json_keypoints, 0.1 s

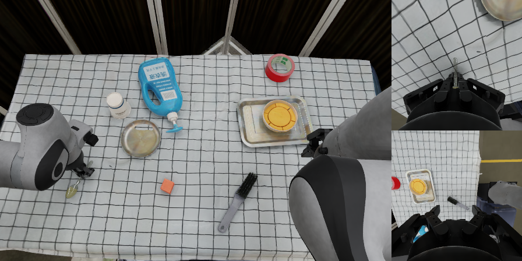R 331 -256 308, -2 -2 -100, -100 0 2, 85. L 375 339 26, -17 8 -98, -40 -92 0, 8. Camera 220 -20 827, 37 0 -93, 3 -100 1
{"right": {"points": [332.7, -253.5, 427.5, 383.2, -255.8, 306.7, 278.3, -255.7, 308.4]}, "left": {"points": [396.3, 329.6, 143.7, 369.8, 326.1, 25.9, 381.0, 351.6, 25.9]}}

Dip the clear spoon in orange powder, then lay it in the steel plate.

{"left": {"points": [388.3, 318.8, 223.1, 370.5, 317.1, 104.0, 380.6, 334.7, 104.0]}}
